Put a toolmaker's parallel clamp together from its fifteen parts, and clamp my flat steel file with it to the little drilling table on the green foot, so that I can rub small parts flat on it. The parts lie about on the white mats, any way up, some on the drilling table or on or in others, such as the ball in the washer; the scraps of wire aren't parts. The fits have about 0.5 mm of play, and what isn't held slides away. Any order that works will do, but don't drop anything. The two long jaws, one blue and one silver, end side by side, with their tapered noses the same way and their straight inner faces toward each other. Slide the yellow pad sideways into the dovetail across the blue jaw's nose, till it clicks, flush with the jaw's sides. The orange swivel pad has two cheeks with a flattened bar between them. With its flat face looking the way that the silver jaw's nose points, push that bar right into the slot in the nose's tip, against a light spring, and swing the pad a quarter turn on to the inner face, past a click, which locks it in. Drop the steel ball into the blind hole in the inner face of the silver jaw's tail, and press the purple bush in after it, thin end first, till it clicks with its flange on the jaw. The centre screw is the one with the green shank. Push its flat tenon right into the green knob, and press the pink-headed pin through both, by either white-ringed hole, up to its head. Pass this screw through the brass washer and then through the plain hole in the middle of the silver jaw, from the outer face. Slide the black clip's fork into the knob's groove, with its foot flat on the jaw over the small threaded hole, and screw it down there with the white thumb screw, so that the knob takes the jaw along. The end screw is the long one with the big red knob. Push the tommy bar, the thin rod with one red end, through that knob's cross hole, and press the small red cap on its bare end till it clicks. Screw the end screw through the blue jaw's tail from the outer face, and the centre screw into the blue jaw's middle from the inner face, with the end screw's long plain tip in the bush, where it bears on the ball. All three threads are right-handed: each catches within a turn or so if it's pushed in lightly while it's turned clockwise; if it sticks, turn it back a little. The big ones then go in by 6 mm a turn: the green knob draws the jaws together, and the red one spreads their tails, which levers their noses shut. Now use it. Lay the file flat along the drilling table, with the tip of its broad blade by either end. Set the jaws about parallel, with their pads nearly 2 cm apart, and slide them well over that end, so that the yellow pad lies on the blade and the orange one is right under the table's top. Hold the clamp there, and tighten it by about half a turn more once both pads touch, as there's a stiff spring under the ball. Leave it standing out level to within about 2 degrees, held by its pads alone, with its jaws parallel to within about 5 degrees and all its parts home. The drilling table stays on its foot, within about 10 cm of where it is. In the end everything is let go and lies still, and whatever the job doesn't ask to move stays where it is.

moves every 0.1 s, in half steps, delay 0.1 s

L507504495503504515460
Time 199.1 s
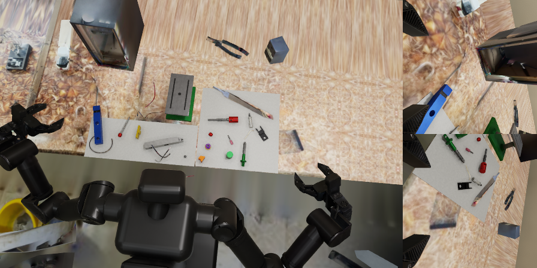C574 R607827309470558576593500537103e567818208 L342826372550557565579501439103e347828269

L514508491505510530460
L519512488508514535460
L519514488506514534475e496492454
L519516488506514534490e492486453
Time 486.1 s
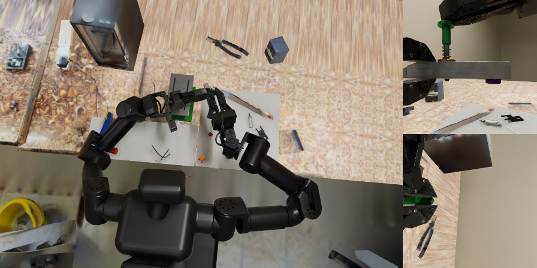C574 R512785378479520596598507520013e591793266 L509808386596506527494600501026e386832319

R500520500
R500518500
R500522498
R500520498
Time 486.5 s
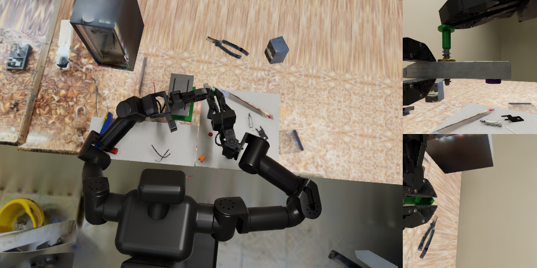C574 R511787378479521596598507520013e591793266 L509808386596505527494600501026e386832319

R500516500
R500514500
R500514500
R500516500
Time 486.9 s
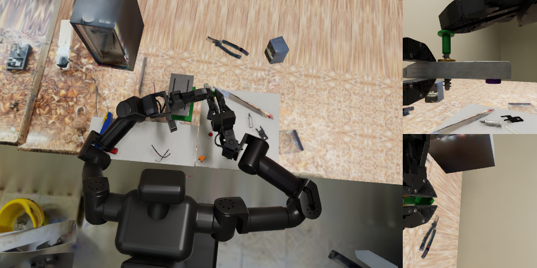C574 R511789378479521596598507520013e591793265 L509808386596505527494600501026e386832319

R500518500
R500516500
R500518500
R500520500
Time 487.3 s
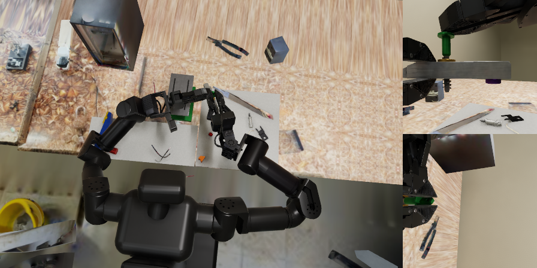C574 R511790378479520596598507520013e591794265 L509809386596506527494600501026e386832319

R500500500500500500490
L502496498
hold
hold
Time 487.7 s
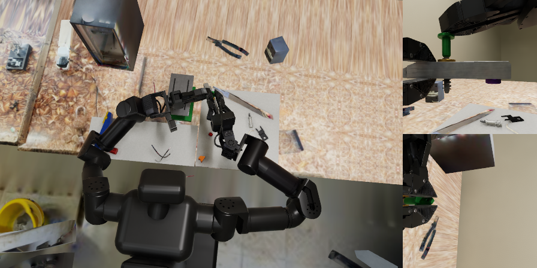C574 R511790378479520596598507520013e591794265 L509808386596505527494600501026e386832319

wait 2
R500506500
R500510500
R500512500
R500512498496500499490
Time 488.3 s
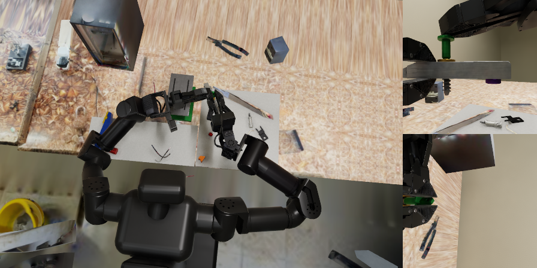C574 R511790378479520596598507520013e591794265 L509808386596505527494600501026e386832319

R500514498
R500510500
R500508500
R500510500
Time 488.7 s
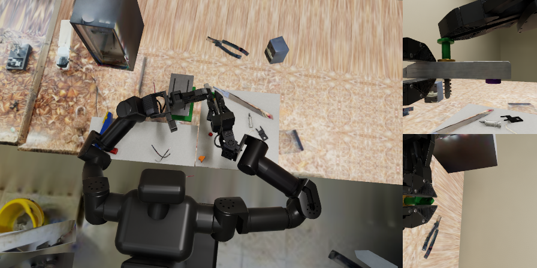C574 R511792378479521595598507520013e592794265 L510808385596505526494600501026e386832319

R500514500
R500514500
R500514500
R500516500
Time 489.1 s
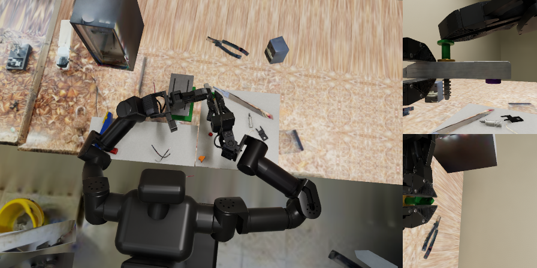C574 R511793378479520596598507520013e591794264 L509808386596505527494600501026e386832319

R500518500
R500500500500500500490
R500500500
hold
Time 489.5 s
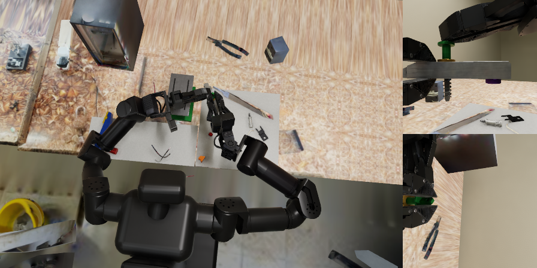C574 R511793378479520596598507520013e591795264 L509808386596505527494600501026e386832319

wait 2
R500502500
R500506500
R500510500
R500512498
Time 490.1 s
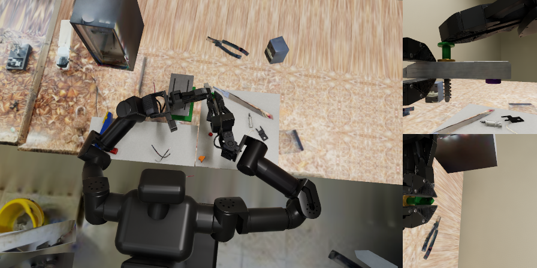C574 R511793378479520596598507520013e591795264 L509808386596505527494600501026e386832319

R500514498496500499490
R500512498
R500508500
R500508500
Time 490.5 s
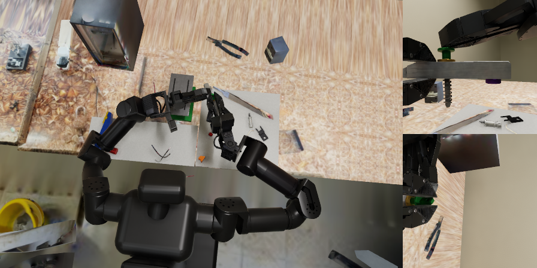C574 R511795378479521595598507520013e591795264 L509808385596505526494600501026e386832319

R500512500
R500514500
R500514500
R500512500
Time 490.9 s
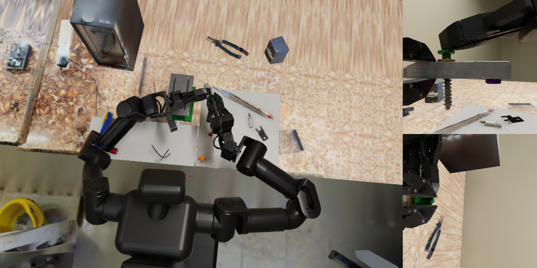C574 R511796378479521595598507520013e591795264 L509808386596505527494600501026e386832319

R500514500
R500514500
R500514500
R500512500
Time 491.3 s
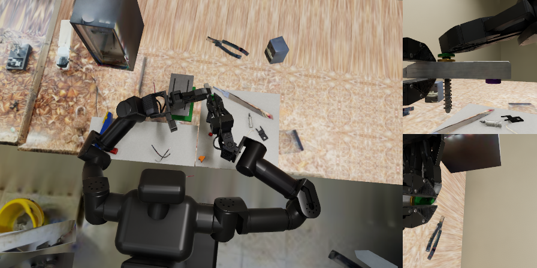C574 R511798378479521595598507520013e591796264 L509808386596505527494600501026e386832319

R500508500
R500506500
R500504500
R500504500
R500504500
R500504500
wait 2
R500502500500500500514
R500502500500500500513
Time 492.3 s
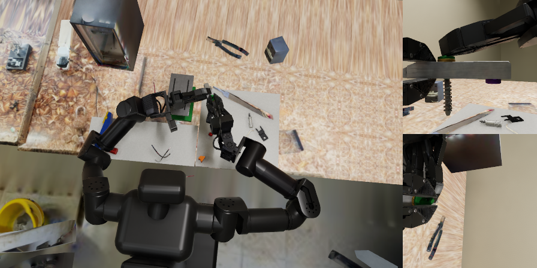C574 R511799378479521595598507520013e591796263 L509808386596505527494600501026e386832319

R500502500500500500511
hold
hold
hold
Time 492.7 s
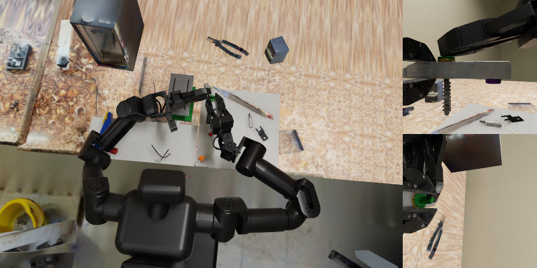C574 R511799378479521596598507520024e591796263 L509808386596505527494600501026e386832319

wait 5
R503498488
R505494477
R507492471
R507490471
R508488473
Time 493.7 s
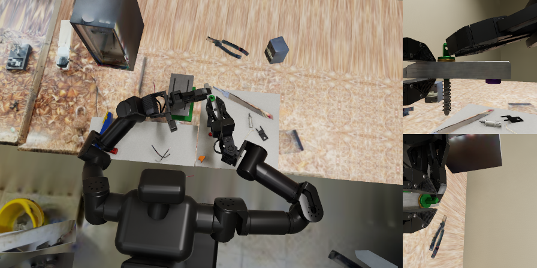C574 R512799374479522595598508520024e593791259 L509808385596505527494600501026e386832319

R508488473
R508488473
R506490475
R515476471507484495527
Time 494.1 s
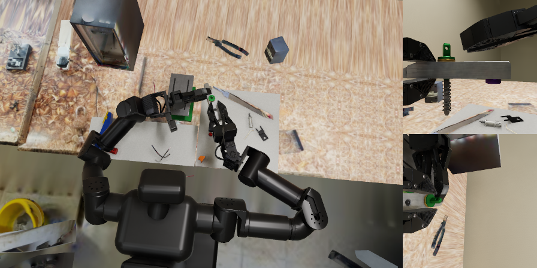C574 R513797369479521595598508520024e593780251 L509808385596505527494600501026e386832319

R524462467512470492527
R539478472509474486520
R534490479507476485507
R524492485507482489500
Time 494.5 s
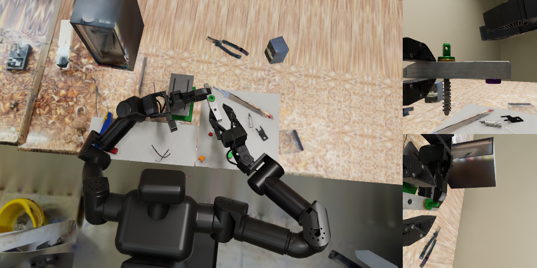C574 R515792362460517590591502540050e589758237 L509808385596505527494600501026e386832319

R522498485505482489500e479462475
R515502479505476487500e480468479
R518506486503482488500
R517512488500486490500
